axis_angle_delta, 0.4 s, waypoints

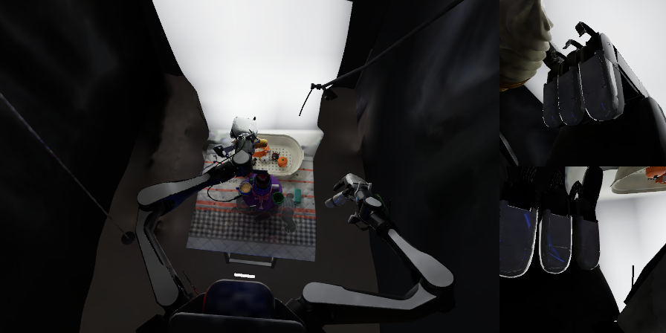R 412 -321 126, 24 76 -61, -85 47 25, 70, tips 33 120 73, 36 24 80, 22 74 7, 37 72 -7, 50 71 -23. L 574 24 234, 29 -24 -93, 96 10 27, 45, tips 23 -106 80, 23 -34 82, 19 -76 9, 34 -74 0, 49 -77 -18. Camera -94 -8 1162, 52 1 -86, 4 -100 1

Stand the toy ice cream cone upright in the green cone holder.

right position: 0.0 0.0 0.0; rotation: -0.07 -0.69 -0.72 0.1; gripper: 7.6; thumb: 0.0 -0.1 0.0; index: 0.0 0.0 0.0
left position: -4.8 -7.1 2.1; rotation: 0.75 -0.22 -0.62 27.5; gripper: 0.0
